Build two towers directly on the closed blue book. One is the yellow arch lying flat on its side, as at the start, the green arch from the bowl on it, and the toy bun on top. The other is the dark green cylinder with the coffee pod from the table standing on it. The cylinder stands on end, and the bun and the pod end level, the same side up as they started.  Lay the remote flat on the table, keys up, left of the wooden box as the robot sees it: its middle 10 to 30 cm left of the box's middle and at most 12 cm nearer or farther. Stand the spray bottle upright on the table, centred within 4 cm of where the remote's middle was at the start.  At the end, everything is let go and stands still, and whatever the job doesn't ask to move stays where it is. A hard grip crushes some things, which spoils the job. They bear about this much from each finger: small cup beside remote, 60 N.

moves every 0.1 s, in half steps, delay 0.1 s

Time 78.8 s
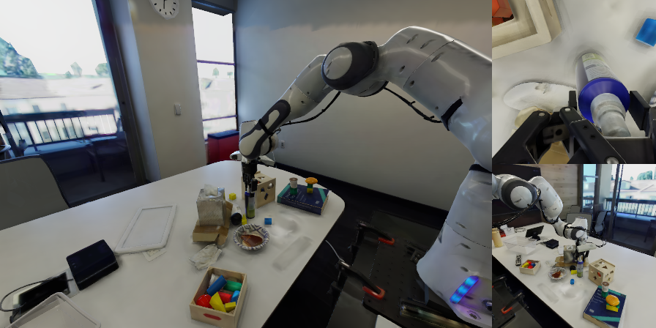C521 R504623462500600500534500406050e574493392

R500498498500502500460
R504480496500500500460
R506460492500500500460
R528426478
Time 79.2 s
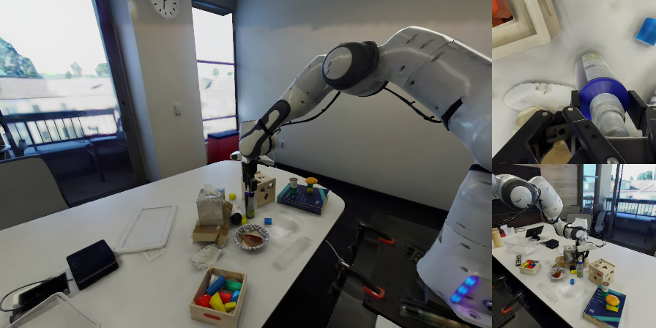C521 R504623462500600500533500406049e575491391

R550390464
R596394434
R636410407
R666434383
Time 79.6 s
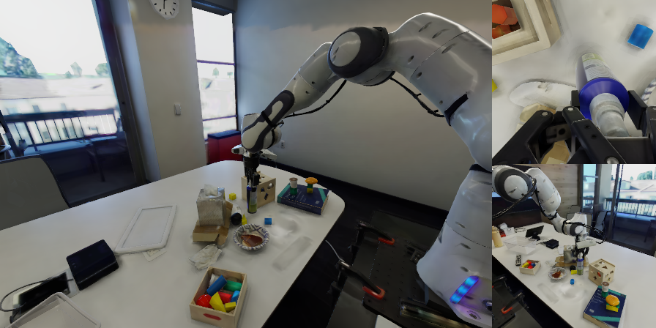C521 R510613460500600501533501405049e579482388

R680452369
R677458363496496502490
R673458363496494502490
R654464375498492502490
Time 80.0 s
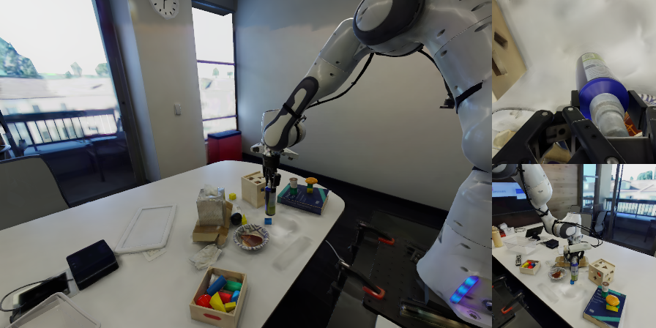C521 R534611446501600500531500405049e589467382

R636470387498494502490
R602490410500494502490
R576512430500494504490
R548532454500492504490
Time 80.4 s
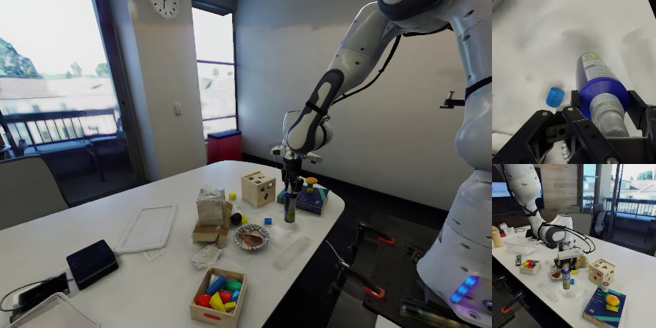C521 R549611435501600499530499405049e596459377

R532548472500492502490
R520546486500492502490
R510542494500494500490
R504526498
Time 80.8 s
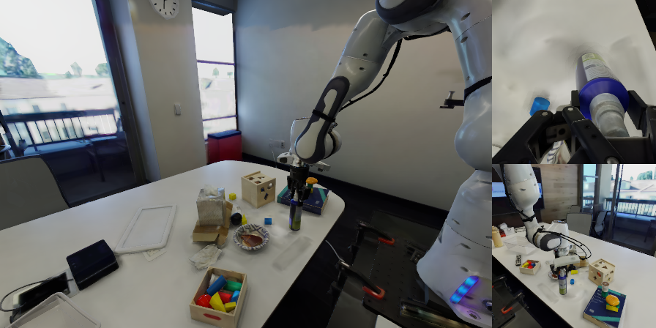C521 R553618431500600499531499405049e596460379

R500510500
R498498506
R498492508
R500492508
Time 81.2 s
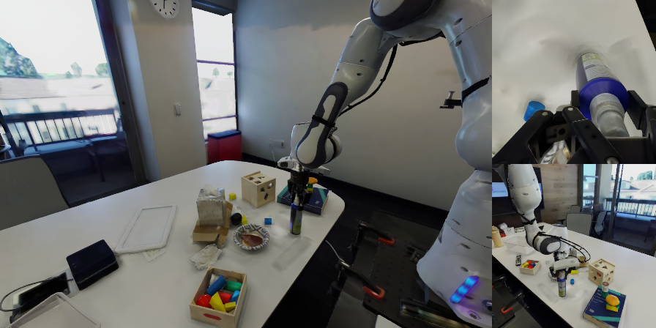C521 R554621430500600498532499405049e595462380

R500492506
R502494504
R502494502
R502494500
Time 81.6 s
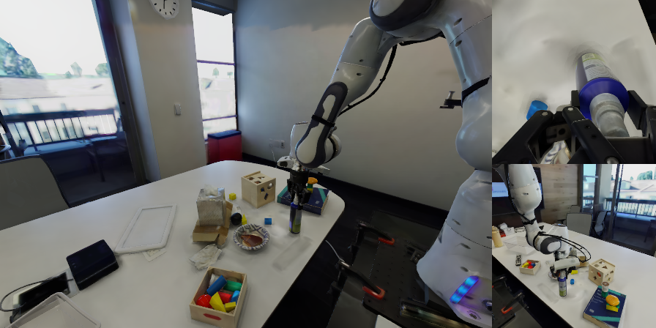C521 R553621431500600499532499405049e595462380

R502494500
R502496498
R502496498
R502496498
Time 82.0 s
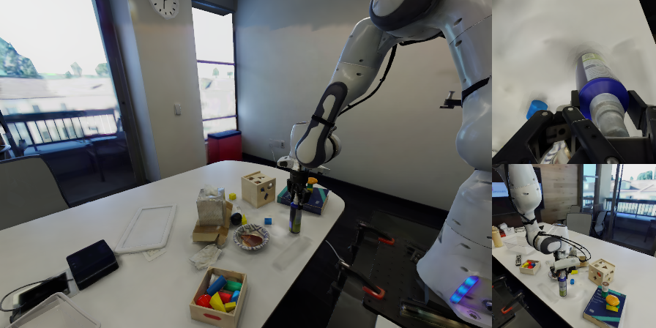C521 R553621431500600499533499406049e595462380

R502496498
R502496498
R502498496
R504498496
R504500494
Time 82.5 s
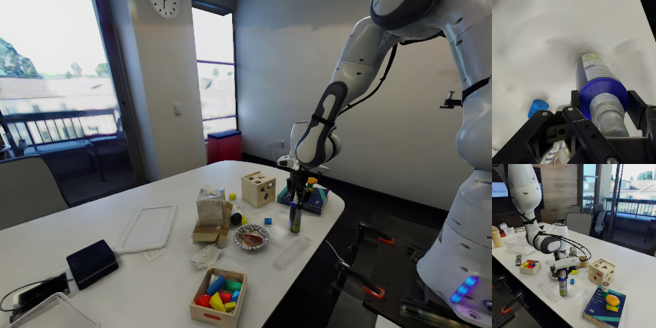C521 R553620431500600500533500406049e595462380

R504500494
R500510500
R494518508
R494524508
R492532508
R490538508
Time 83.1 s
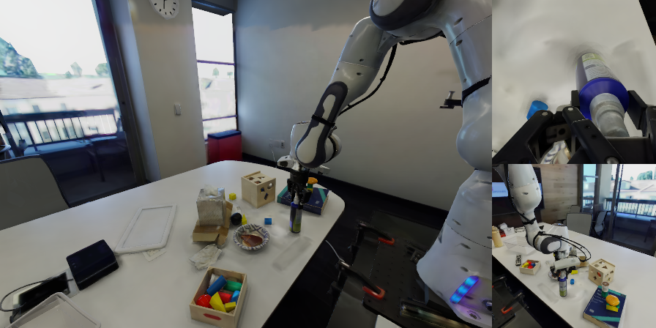C521 R554621431500600499534499406049e594462380

R488542510
R486538512
R486532516
R488518514502500504526
